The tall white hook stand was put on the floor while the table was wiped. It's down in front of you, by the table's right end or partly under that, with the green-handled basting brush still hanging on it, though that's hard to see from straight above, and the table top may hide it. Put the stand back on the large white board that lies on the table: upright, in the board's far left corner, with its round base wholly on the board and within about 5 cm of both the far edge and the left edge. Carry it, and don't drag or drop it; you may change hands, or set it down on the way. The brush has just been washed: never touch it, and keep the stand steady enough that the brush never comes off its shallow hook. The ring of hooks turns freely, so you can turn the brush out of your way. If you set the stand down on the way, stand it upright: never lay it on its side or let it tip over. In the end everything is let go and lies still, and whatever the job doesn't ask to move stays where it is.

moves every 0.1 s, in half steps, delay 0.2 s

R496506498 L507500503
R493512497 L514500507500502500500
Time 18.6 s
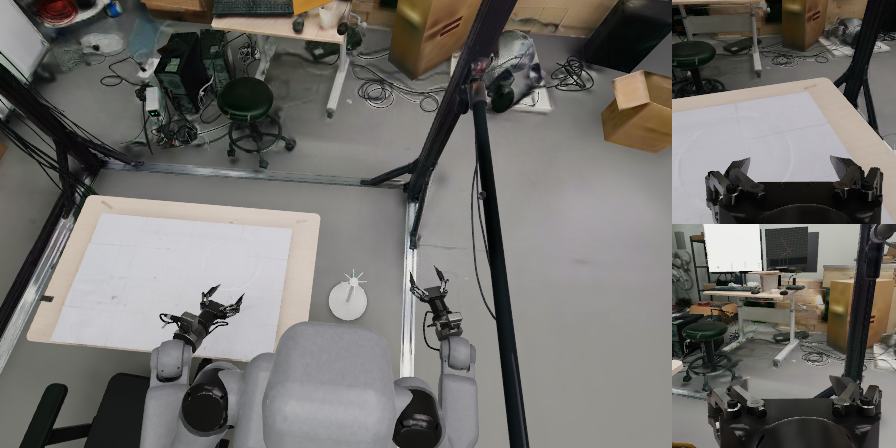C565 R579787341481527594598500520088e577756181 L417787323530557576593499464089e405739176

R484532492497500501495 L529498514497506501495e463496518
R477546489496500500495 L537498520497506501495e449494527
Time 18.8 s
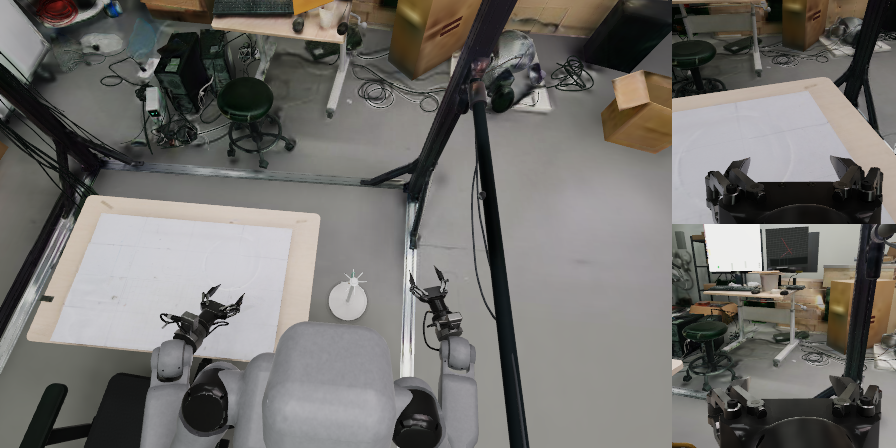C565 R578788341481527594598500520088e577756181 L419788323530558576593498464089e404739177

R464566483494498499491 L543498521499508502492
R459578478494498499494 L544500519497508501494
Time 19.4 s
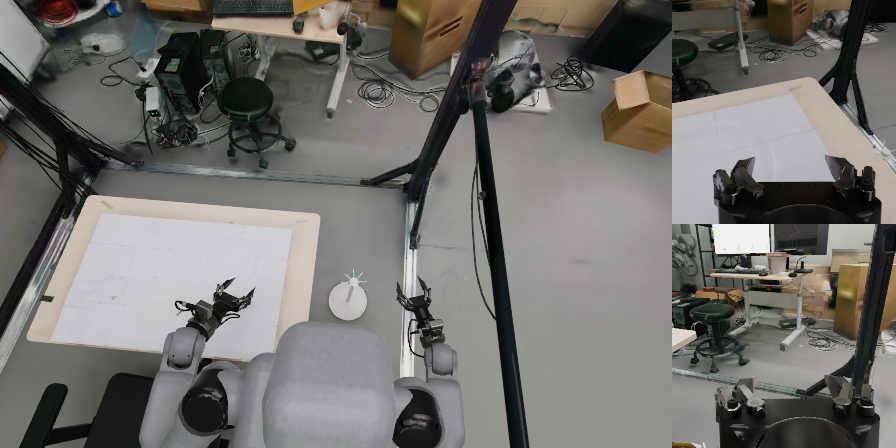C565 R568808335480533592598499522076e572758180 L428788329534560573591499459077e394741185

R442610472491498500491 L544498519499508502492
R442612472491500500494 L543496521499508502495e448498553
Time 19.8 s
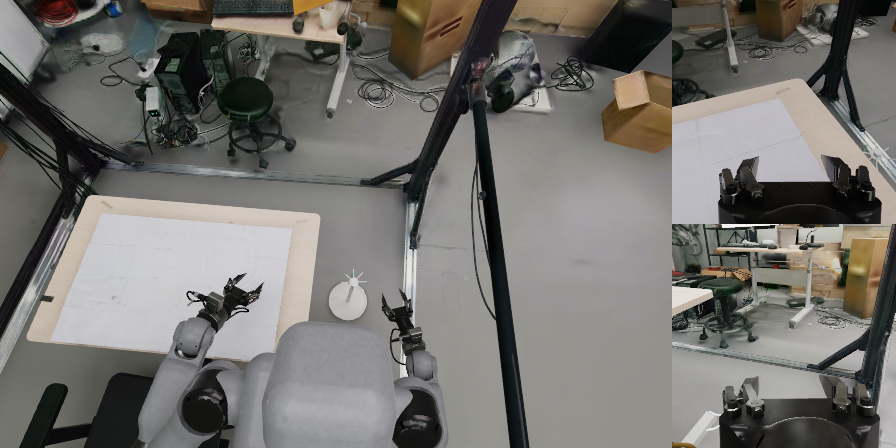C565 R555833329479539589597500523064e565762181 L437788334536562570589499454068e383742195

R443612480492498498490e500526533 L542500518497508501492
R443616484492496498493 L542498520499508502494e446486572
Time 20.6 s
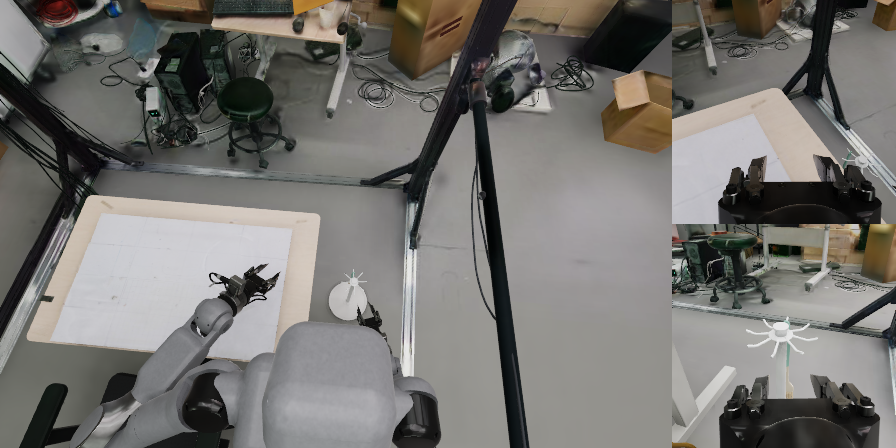C565 R534877328477548585597500526043e559776201 L454788341542565564584499446050e366739223

R491536524 L532500516499506502500e481484568
R495522515e517508535 L520498514e484482552
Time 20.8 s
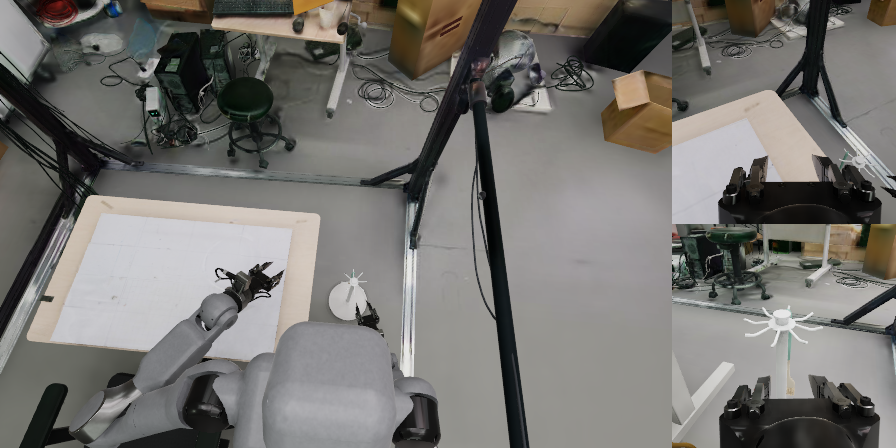C565 R533882331478548585597500525042e558778207 L458788343543566562583500444049e364738231

R495510506e522502519 L511502505
R498502504 L504500502
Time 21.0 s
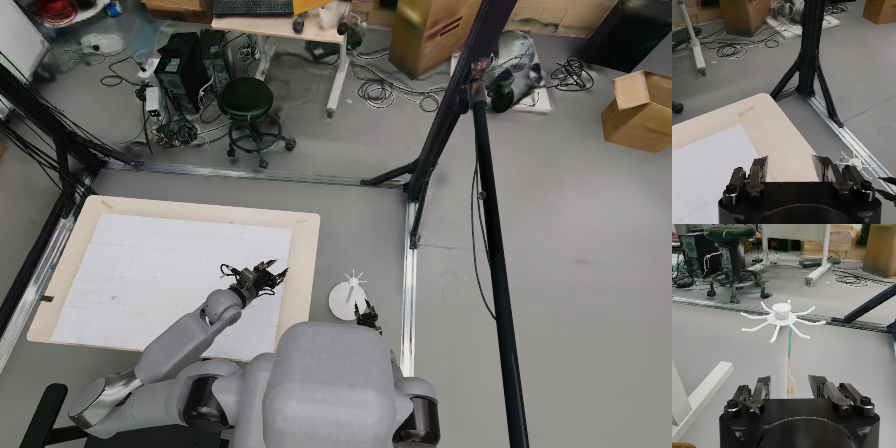C565 R532884333478548585597501525042e558780210 L460788345543566562582500443049e363737236

hold
hold
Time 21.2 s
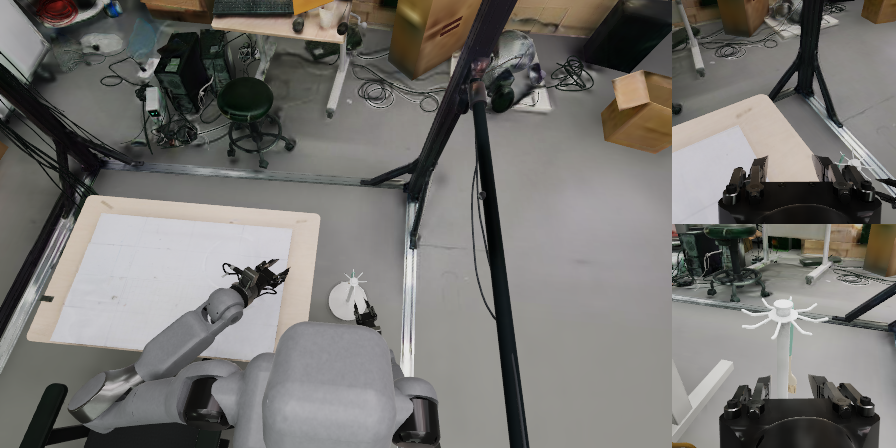C565 R532885333478548585597500525042e560780212 L460788345543566562582500442049e362737237

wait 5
R497504507
R496508513
R487516532
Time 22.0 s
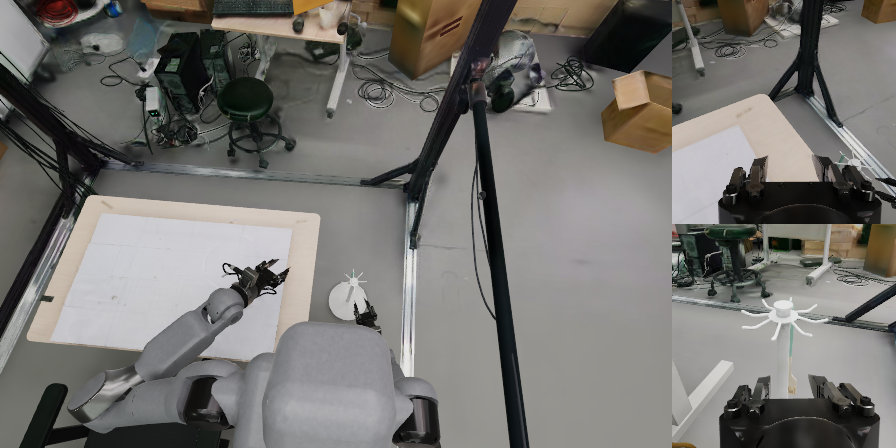C565 R532885334478548585597500526042e560780212 L460788345543566562582501443049e362737237

R481524544e497514558
R475532557e493516579
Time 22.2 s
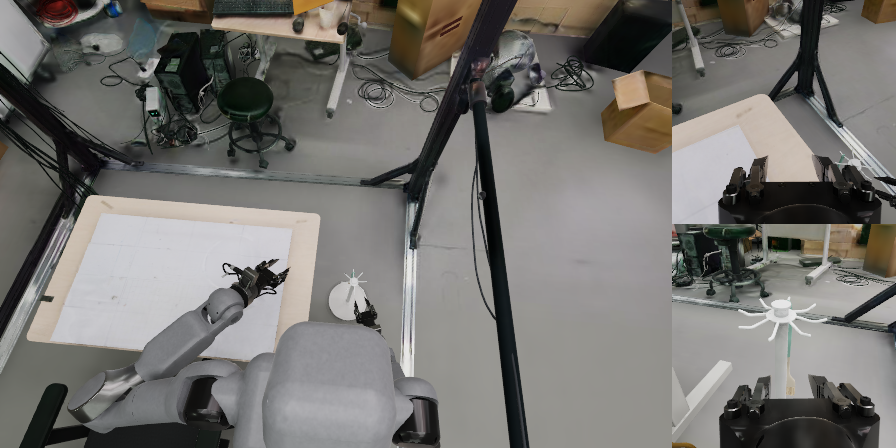C565 R532887336478548585597500525042e559781216 L460788345543566562582501443049e362737237

R478538560
R479536552
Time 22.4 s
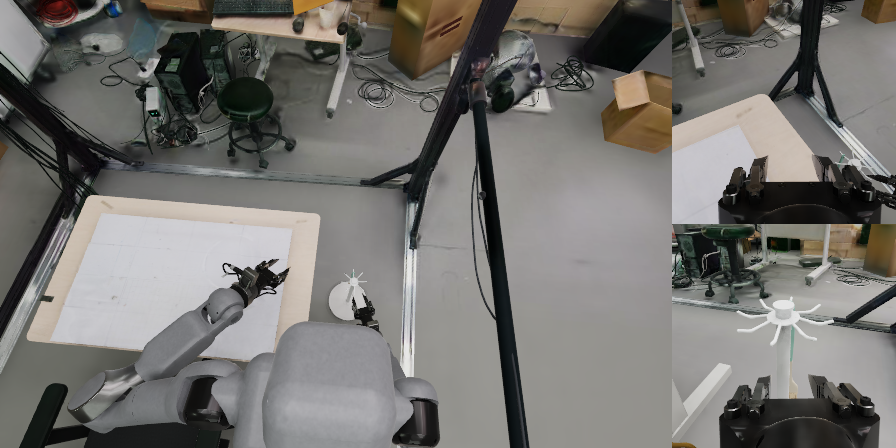C565 R530889342478547585597500525042e558783223 L460788345543566562582501443049e362737237

R479532543
R485524526
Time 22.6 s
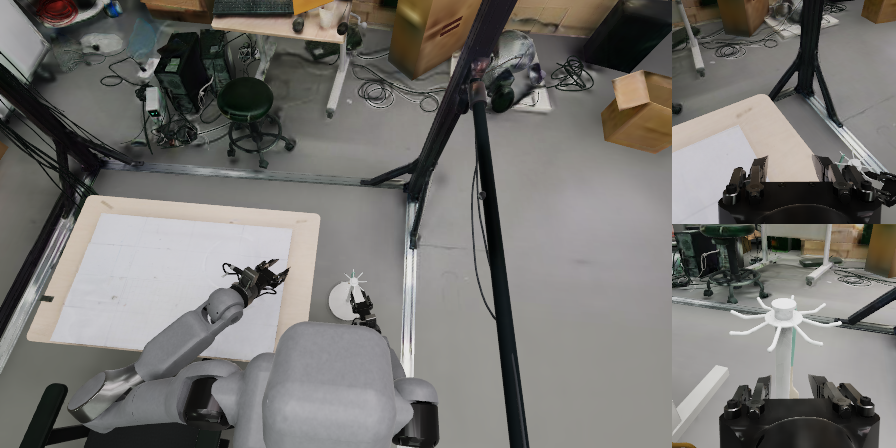C565 R528892349478547586597500525042e556784232 L460788345543566562582501443049e362737237

R490516517
R493510505498498499460e507498519
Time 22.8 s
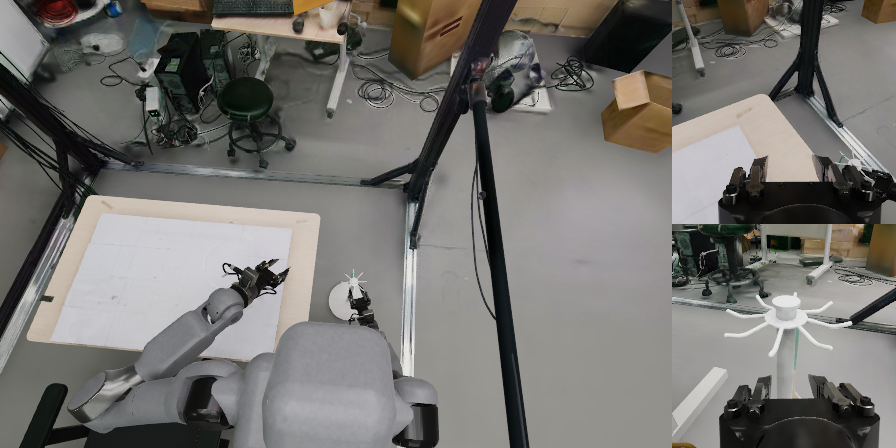C565 R527894352478547585597500525042e554784236 L460788345543566562582501443049e362737237

R494504499497498501460e510498507
R496500498500498500472
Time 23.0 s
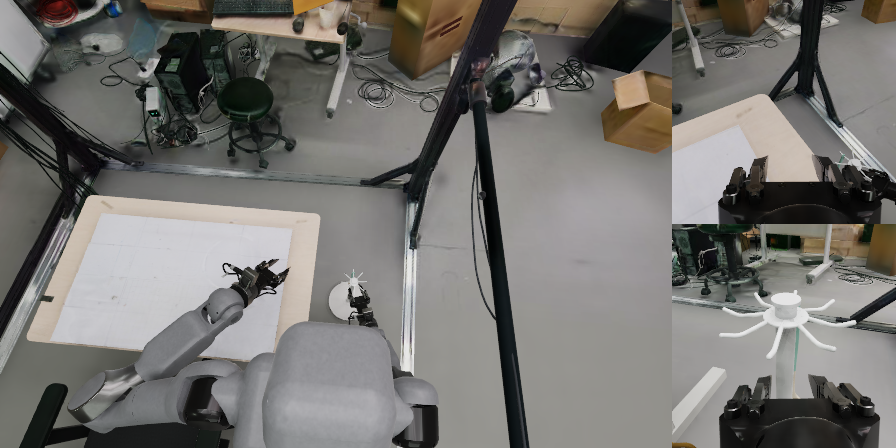C565 R526896353478548585597500525029e553784240 L460788345543566562582501443049e362737237

R502500501500500500483
R503500499500500500483
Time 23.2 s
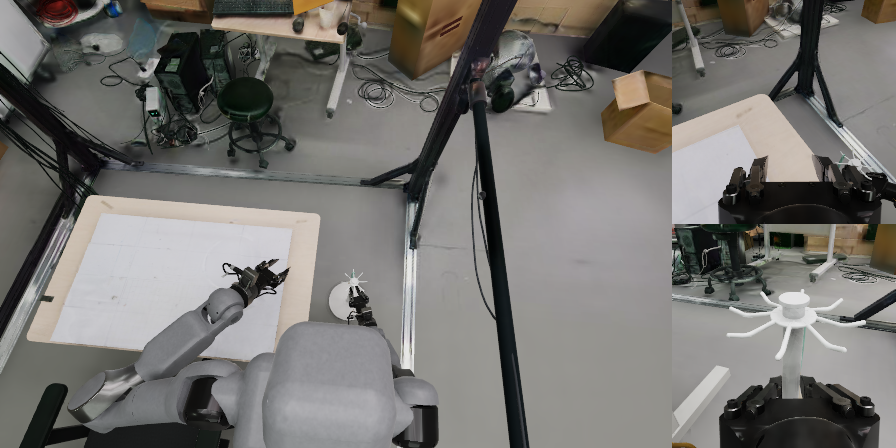C565 R525896353477548585597500526019e554784240 L460788345543566562582501443049e362737237

R502500501500500500483
hold
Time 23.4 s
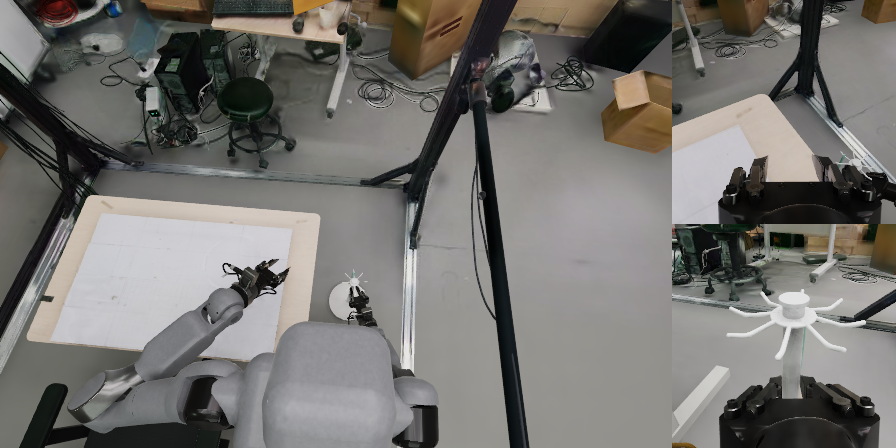C565 R525896353477548585597500526019e554784240 L460788345543566562582501443049e362737237

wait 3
R500494500
R500488500
R500470500 Le482464524
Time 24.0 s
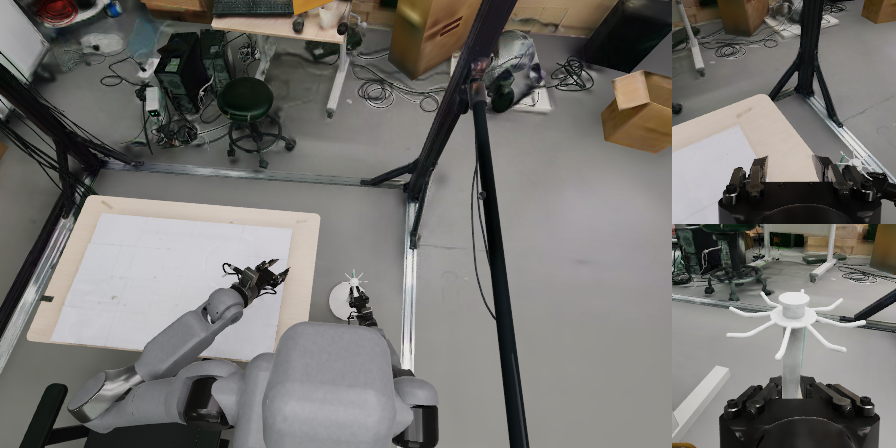C565 R525896353477548584597501526019e554784240 L460788345543566562582501443049e362737237

R496454503 Le476452533
R495430511504502502490 L499504497
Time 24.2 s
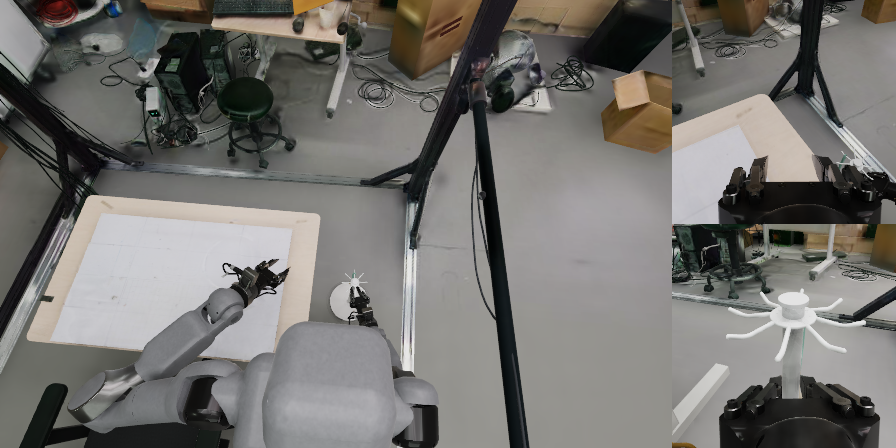C565 R527895352477550584597500526019e556784237 L460787345543565562582500443049e361734239

R493412519505504503490e550488455
R498394523505506503490e555484455 Le482456529
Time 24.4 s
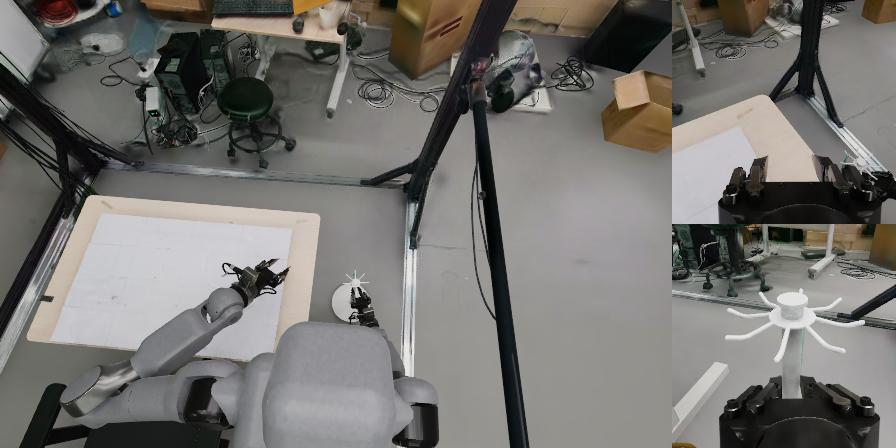C565 R527890351478551583597500525019e559783232 L460788345543566562582501442049e360732241

R497384525505504503490 Le478444536
R499370526507508503490 L502504501
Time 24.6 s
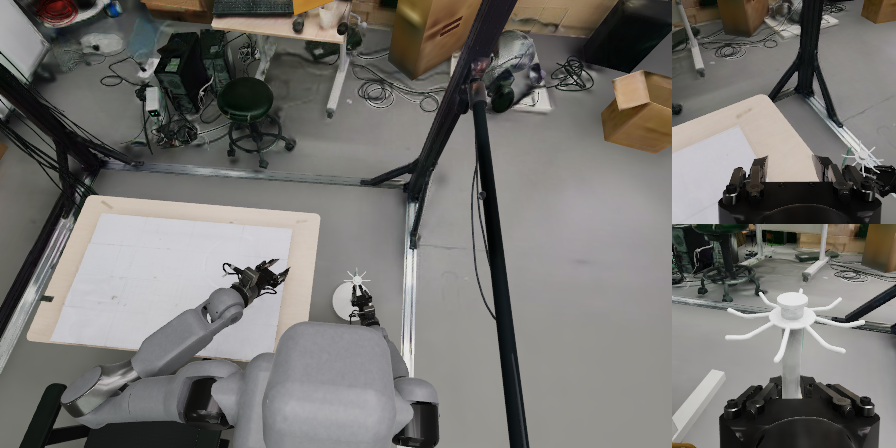C565 R529882353481551584597499522019e564782227 L461788345543565562582500443049e359730242

R505362531507510503490 L513504500500502500500
R510358534505510503490 L532506502502504496500e504510529
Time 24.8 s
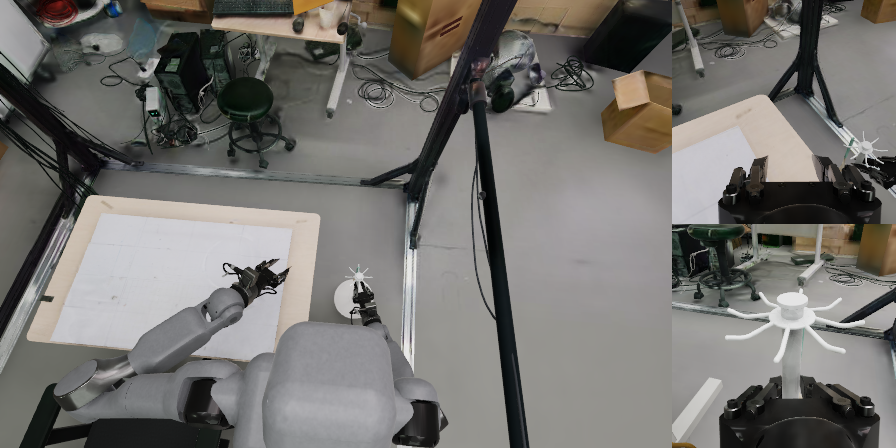C565 R530871354483551585598500519019e568780222 L461788345543566562582501442049e358728244

R511358532505510503490 L545512504502504496500e510522536
R511358532507512503490 L564518504504504495500
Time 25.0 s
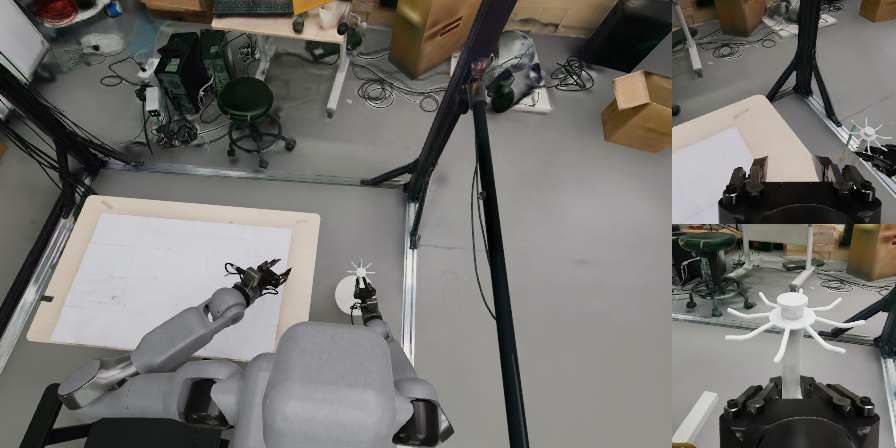C565 R532859357487551585599499515019e571778218 L464788345545565561580501441049e359731246

R511358532505512503490 L581520503507506495500
R513362528505510503490 L602528500506508492500
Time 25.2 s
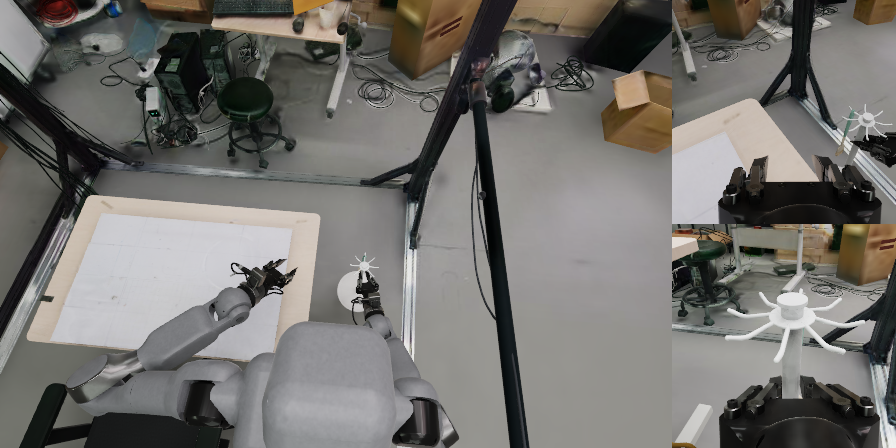C565 R535847359491550586599500511019e572777216 L470790346546564562579501439049e362737248

R513364528508510502490 L612530502506508492500e552570558
R512380526506510501490 L616538502506510492500e555560566
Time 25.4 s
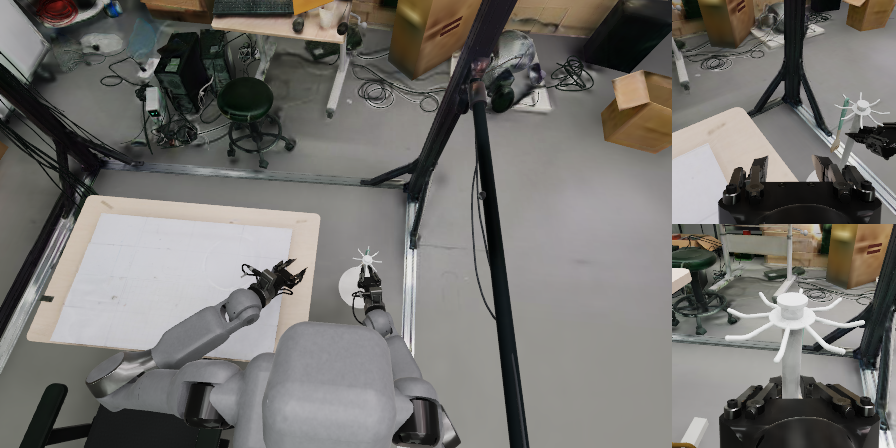C565 R537835361494551586600500507019e573777214 L480792346549561562578502437049e368747251

R509390522505510503490 L615542504507510495500
R504404520505508504490 L610554502505508494500
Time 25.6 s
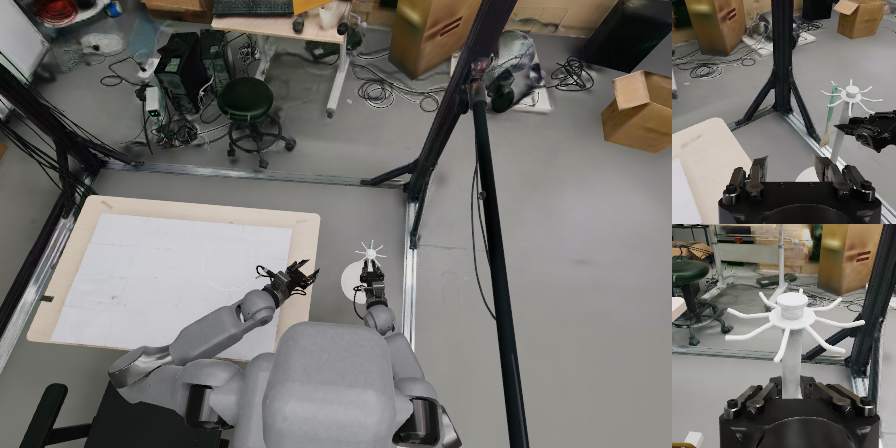C565 R539824363498550587600499503019e573777214 L492795347553557562576501435049e375755255

R503410521505506503490 L606560502505506494500
R505428518506504501490 L586566501504504495500e551530542
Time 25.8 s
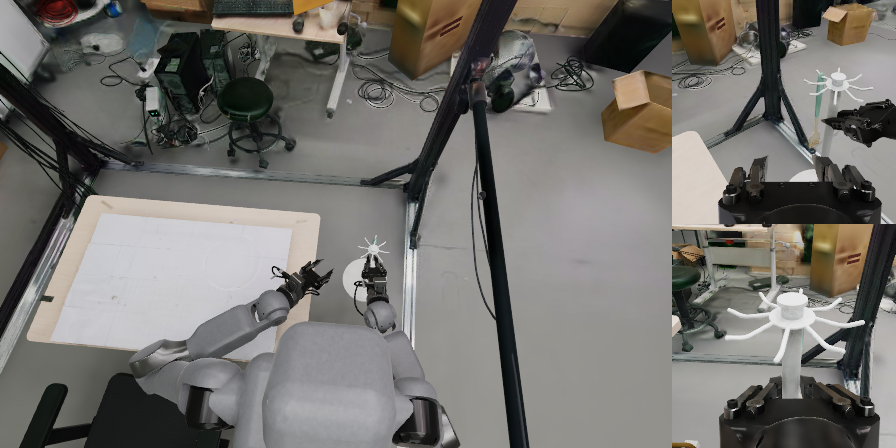C565 R540816365500550586600500500019e572777215 L505799347556554562574501432049e383762259

R504438515505504503490e515500520 L572564501503504495500e541520540
R501456512e521496521 L549556504504502497500
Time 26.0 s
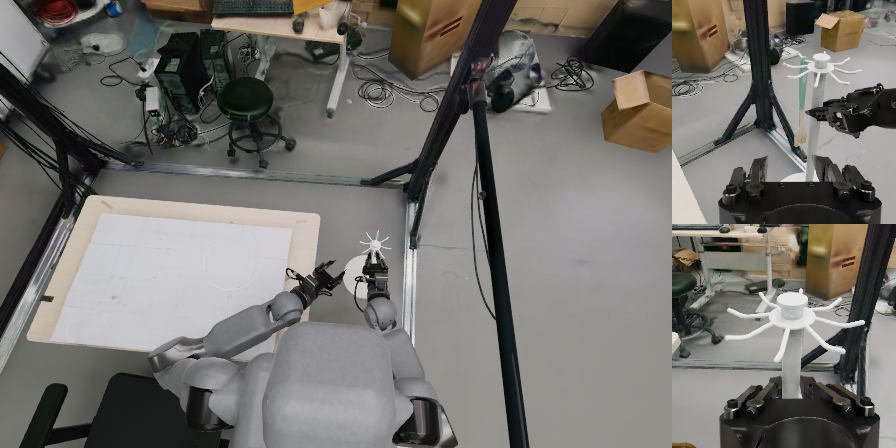C565 R541810366502549587600499498019e572777216 L516805348559552562572500431049e390767262

R496466509 L535550501
R497478507 L518536500
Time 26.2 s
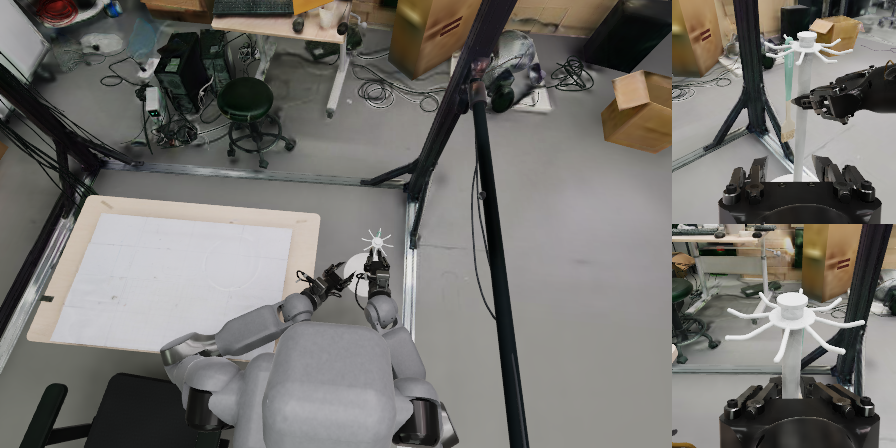C565 R542807367503550587600500497019e573777217 L522810348560550562572500430049e395770264

R496484505 L505524503503500499500
R496484505e518496513 L496512505
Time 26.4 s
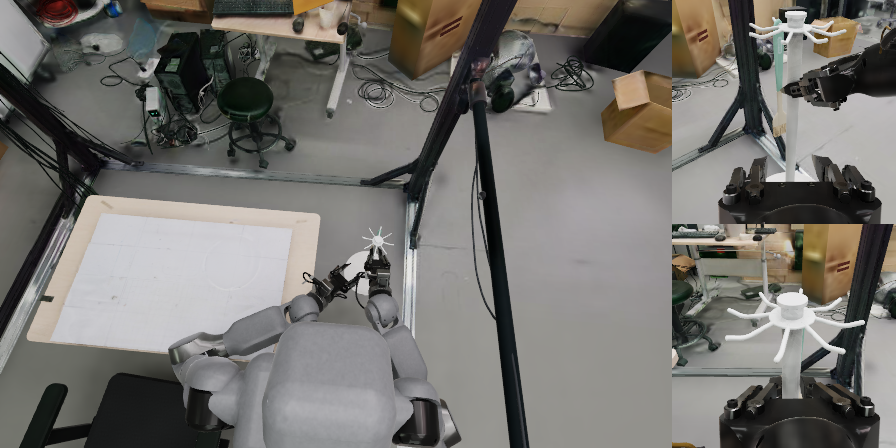C565 R542806367503549587600500497019e574777218 L526814348560550562572500430049e398772265

R496486505e519496511 L491512500
R495484506 L491506500
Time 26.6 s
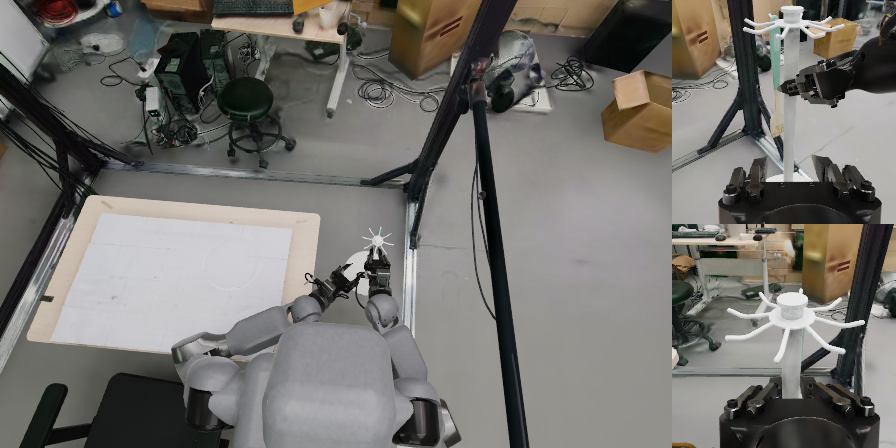C565 R542806367503550587600500497019e575777218 L526815348560549563572500430049e399772265

R495484506 L491504500
R496488505 L491504500
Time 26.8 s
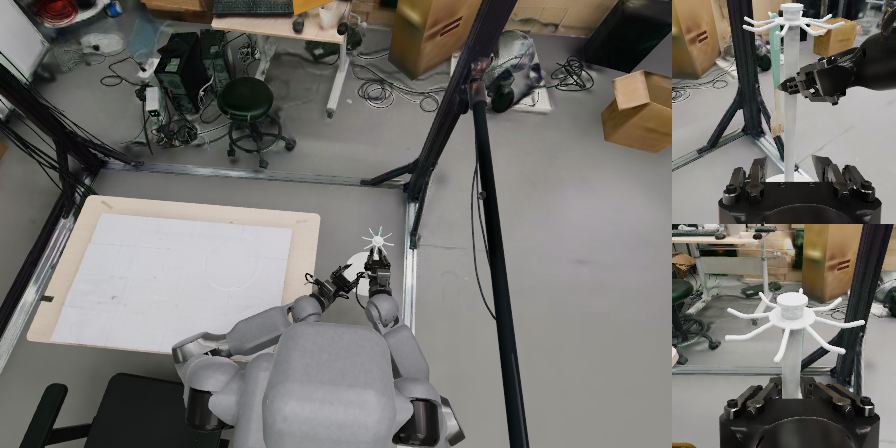C565 R542806367503549587600500497019e576776219 L526815348560549563572500430049e399773265

R498492504 L489504499
R499496502 L488504501
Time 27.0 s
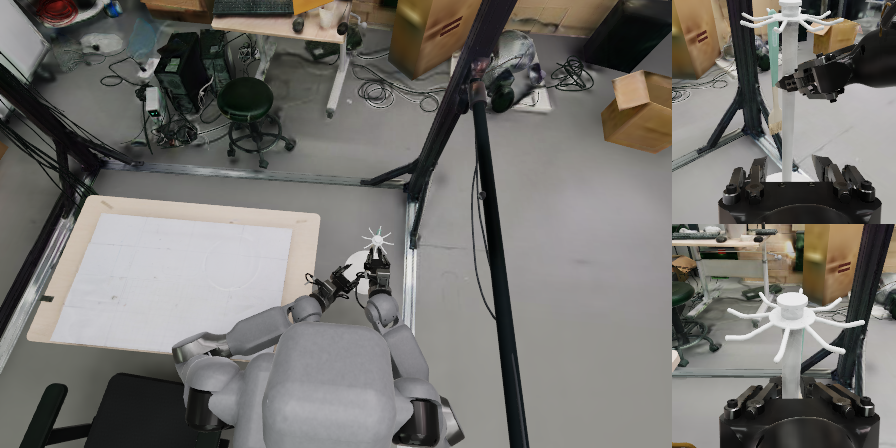C565 R541805367502549587600500497019e576776219 L526815348561549563572500430049e399772265

L495502502
hold
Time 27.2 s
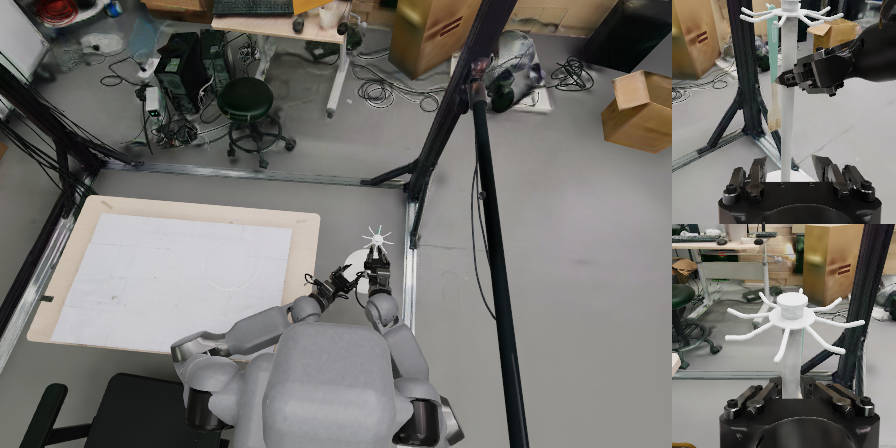C565 R541804368502548588600501497019e576777219 L525815348561549563572501430049e398772266

hold
hold
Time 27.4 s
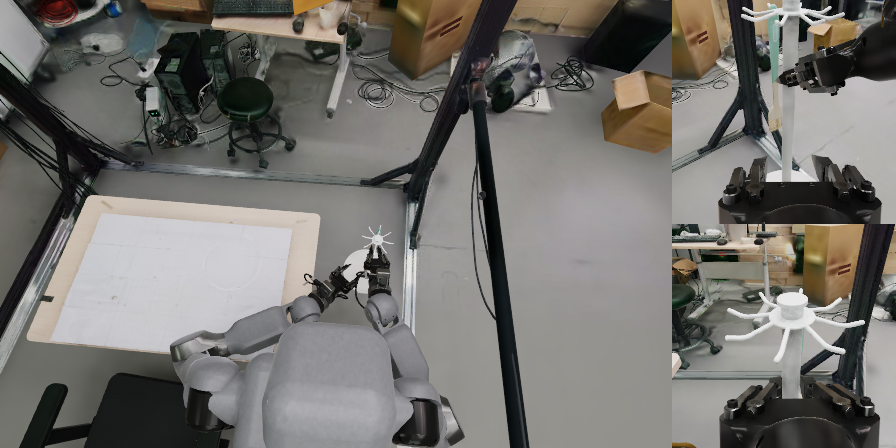C565 R541804368502548588600501497019e576776219 L525815348561549563572501430049e397771266

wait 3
L505506504500500500495
L511512510500500500495
L525528523
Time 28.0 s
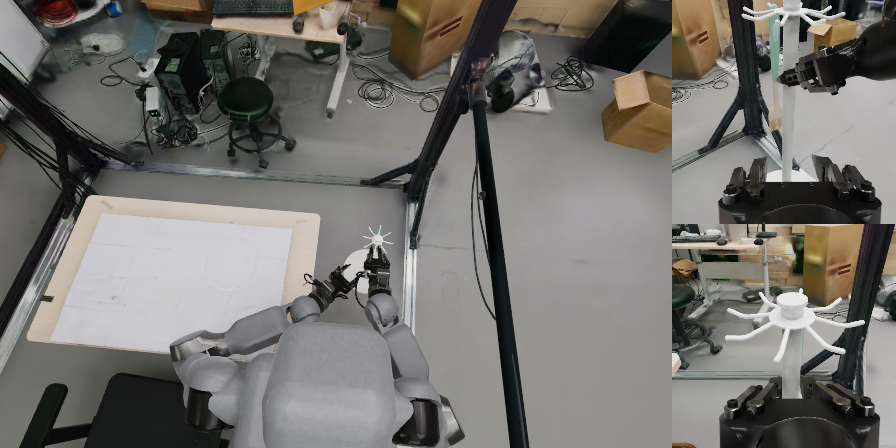C565 R541804368502548588600501497019e576776219 L525816349560549563572501430048e398772266

L536538535
L543550545
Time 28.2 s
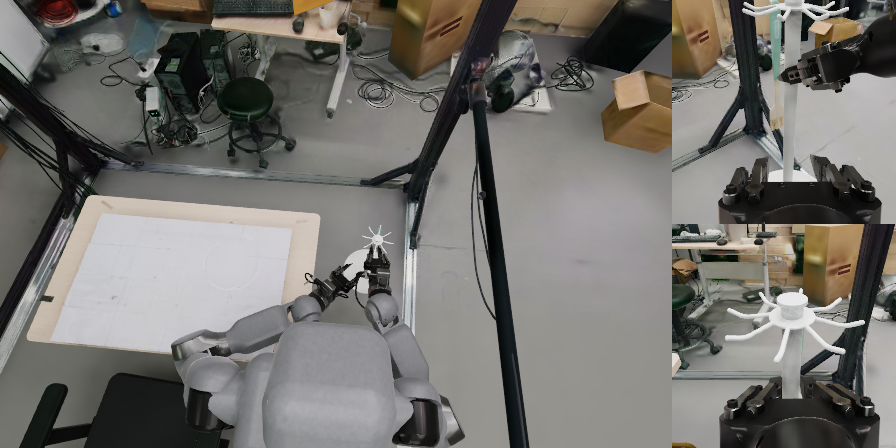C565 R541804368502548588600501497019e576776219 L527818351561549563572500430045e400772268

L546556548
L546560548
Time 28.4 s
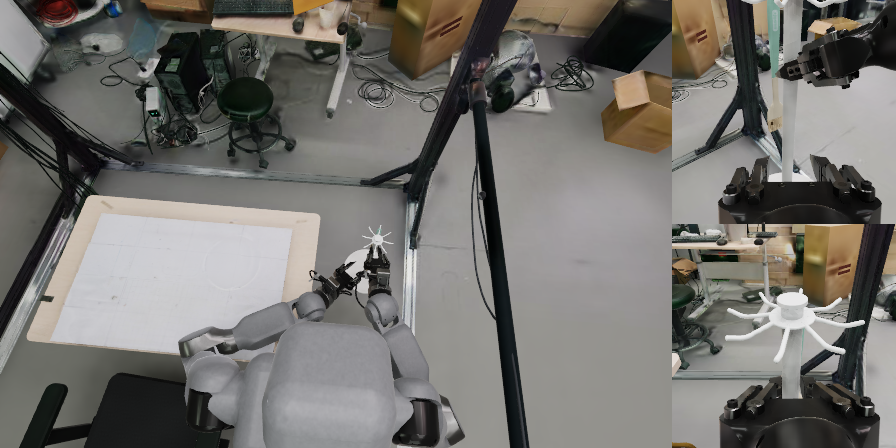C565 R541804368502548588600501497019e576776219 L532822355561549563572500430045e405774270

L542562547
L537558542
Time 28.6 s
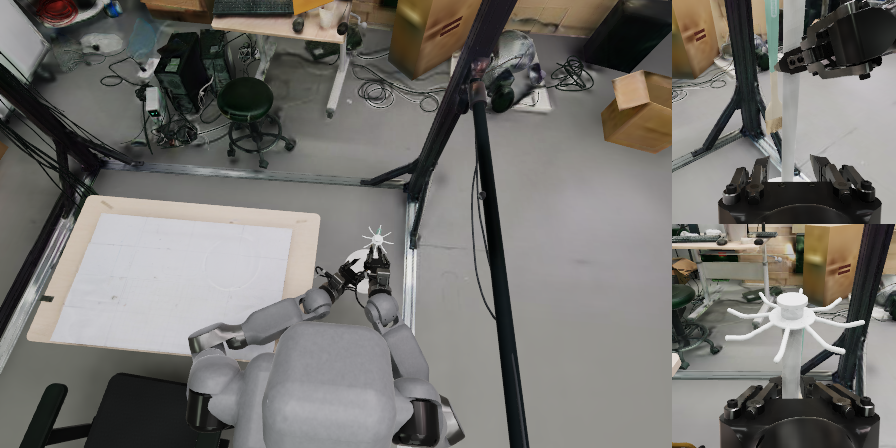C565 R541804368502548588600501497019e576776219 L536828360561549563572500430045e411776274

L532554535
L522538524
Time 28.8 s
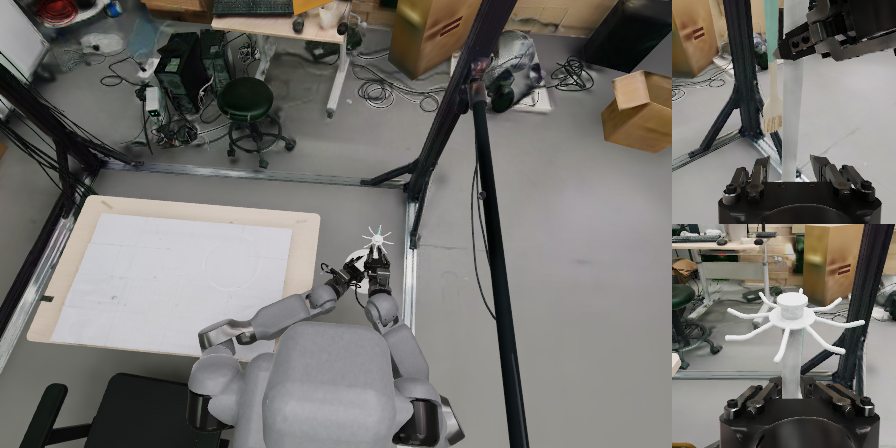C565 R541804368502548588600501497019e576776219 L540832363561548563572500430045e416776276

L513526515
L505512507500500500460
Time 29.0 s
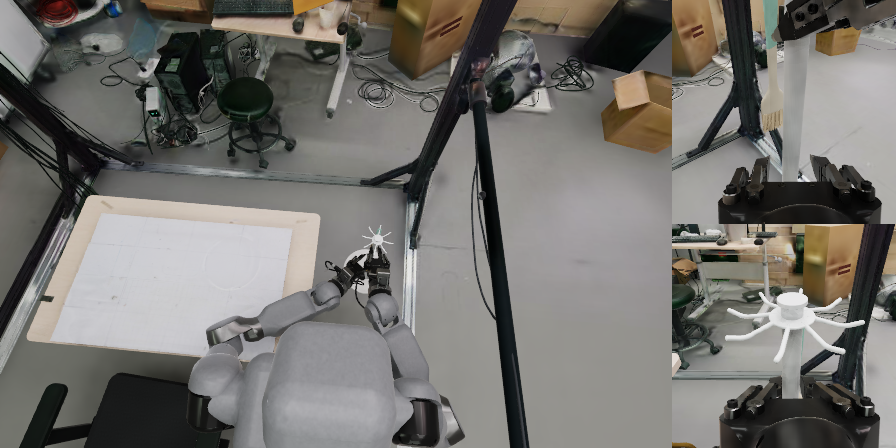C565 R541804368502548588600501497019e576776219 L543838367560549563572500431045e421777278

L504504502500500500460
L504500497500500500468
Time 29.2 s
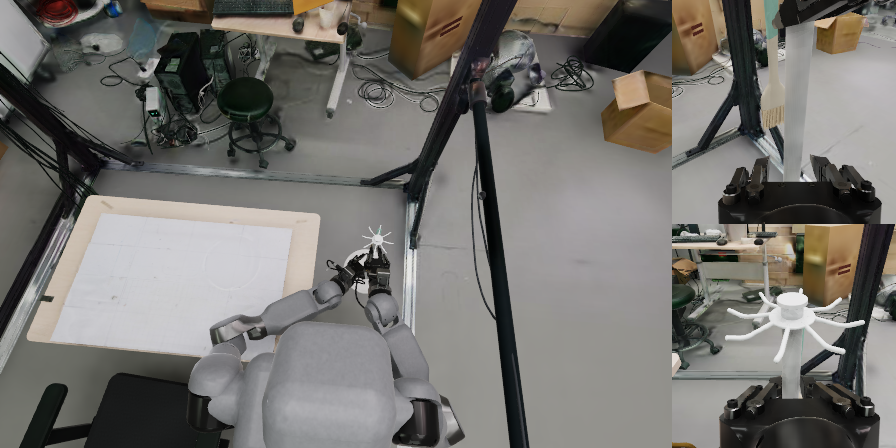C565 R541804368502548588600501497019e576776219 L543839368560549563572501431032e423777278

L502500501500500500482
L502500501500500500482
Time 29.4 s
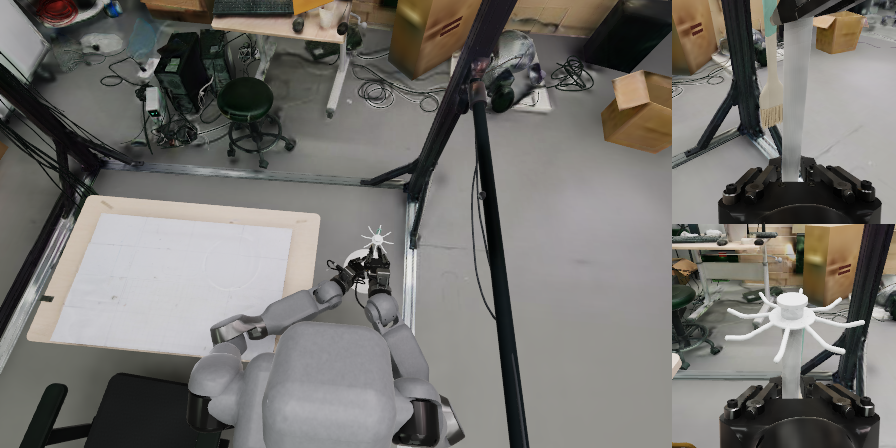C565 R541804368502548588600501497019e576776219 L544839368560549563572501430019e423777278

L503500499500500500482
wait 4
R500500500500502500527
R500500500500502500527
R499504497498500499522
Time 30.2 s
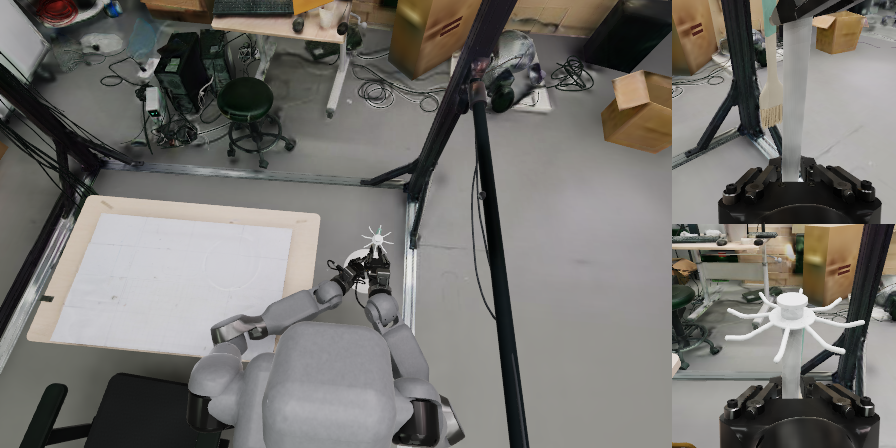C565 R541803368503548588600501496022e576777219 L544840368560549563572501430019e423777278

R500512496496500498507 L503490504
R500510496 L503490504
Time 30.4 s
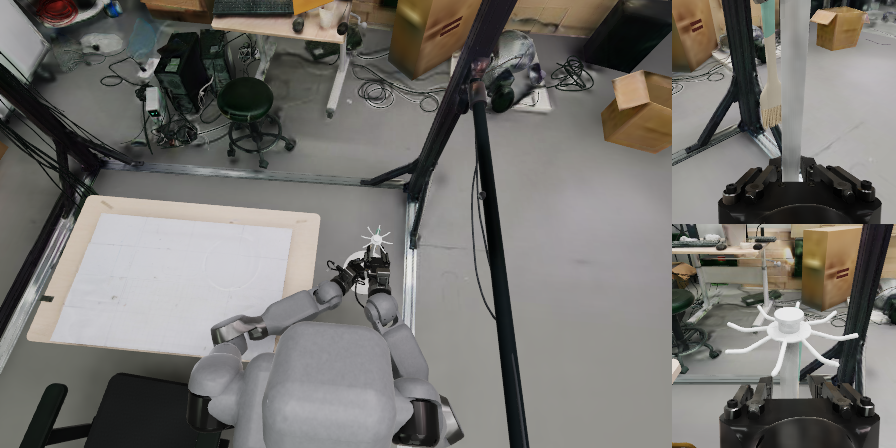C565 R541802368503547588600501496043e576777219 L543841367560550563572501431019e423777278

R499508497 L503492504
R499506497 L503494504
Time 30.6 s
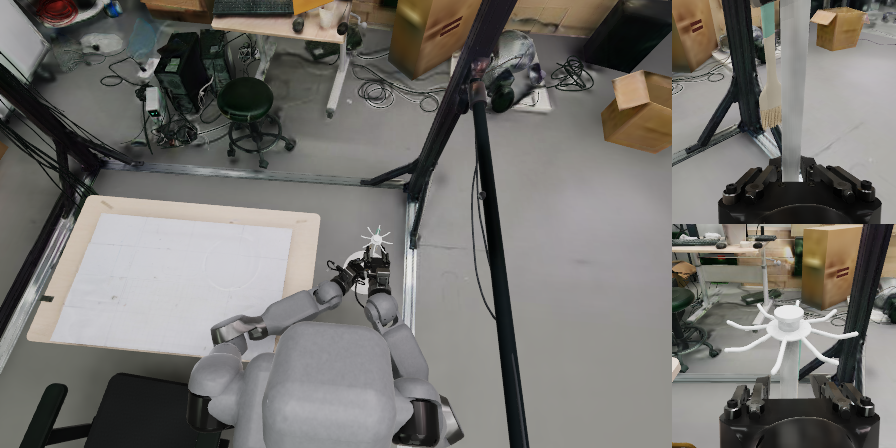C565 R541803368503547588600500496044e576777219 L543840367560550563572501431019e423777278

R499504497 L501494503
R501500489 L502496501
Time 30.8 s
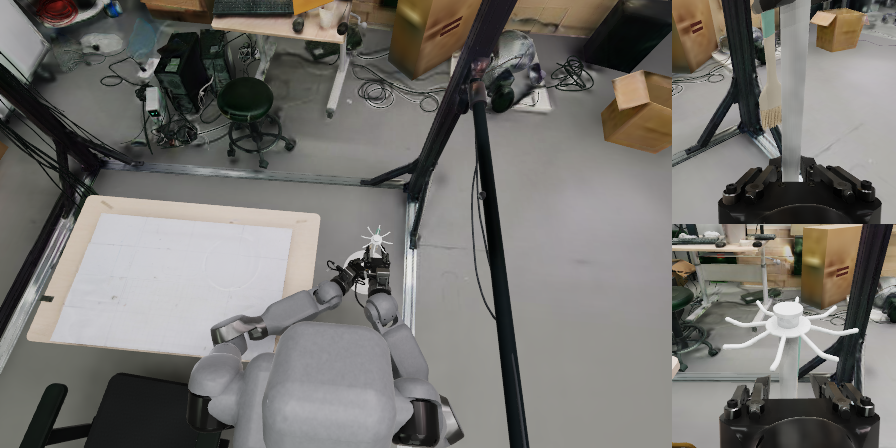C565 R541803368503548588600500496044e576777219 L543840367560550563572501431019e423777278

R501496479
R508490460502502501500
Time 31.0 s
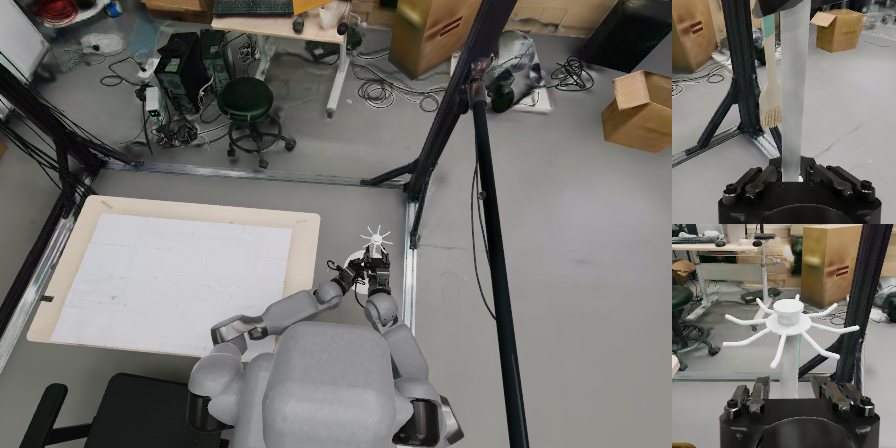C565 R541803367503548588600500496044e576776219 L544840367560549563572501430019e423777278

R518484449502504501500e536472457
R541488455504514500500e527476462 L497492501
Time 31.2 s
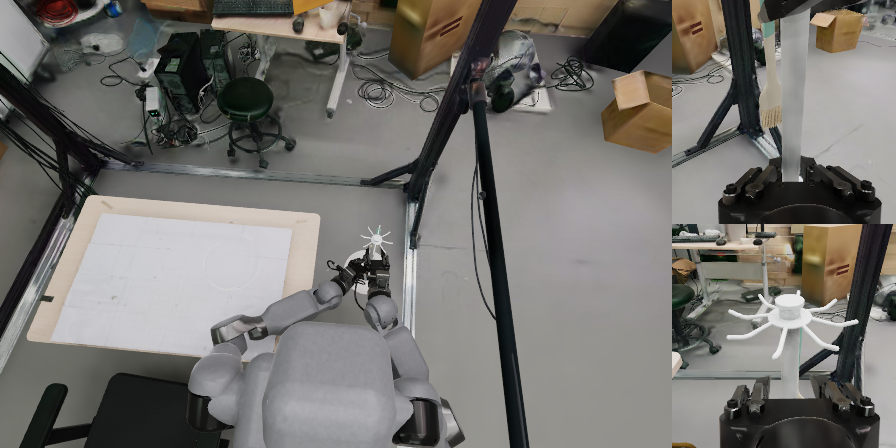C565 R541803365503548588600500496044e577776217 L544840367560549563572501430019e423777278

R557490469507524499500 L496486503e489492513
R574500475507532499500 L494466504e481490516
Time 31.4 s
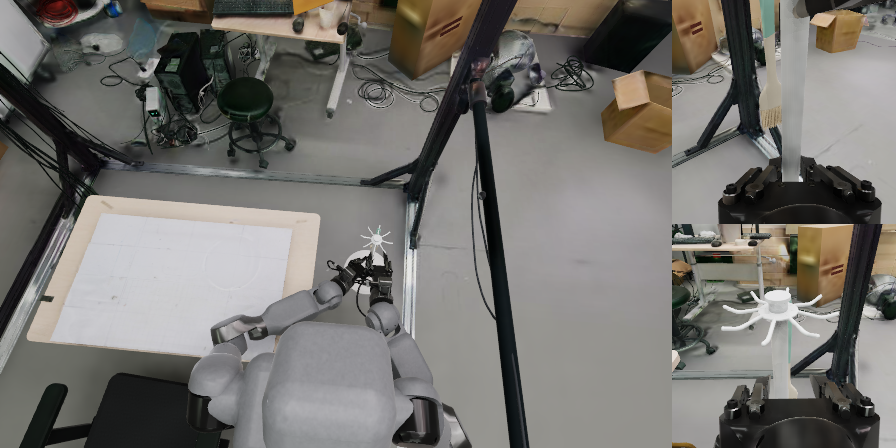C565 R546801359508546588600500491044e579773211 L544839367560549563572501430019e423777279

R586500481510536498500 L492452503
R593504482511538496500 L489428504
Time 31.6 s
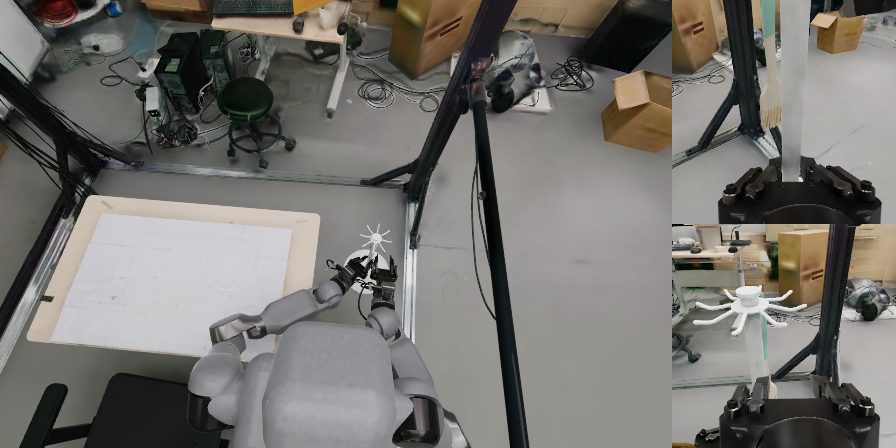C565 R551801357515545588599500483044e578773209 L543838368560549563572500431019e422776279

R591506481508538497500 L483412507500498500490
R577506483505532498500 L481388513
